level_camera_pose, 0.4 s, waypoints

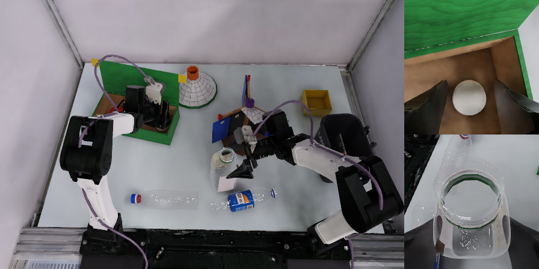R 71 848 399, -95 28 -17, -18 0 98, 77. L -153 942 637, 45 63 63, 88 -17 -45, 54. Camera 983, -1 86 51, 100 1 0
R518712350405528483482500598077 L462736409545563563588483455054

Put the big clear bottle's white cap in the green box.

R518712350405527483482500598038 L460728406545563564588483455054
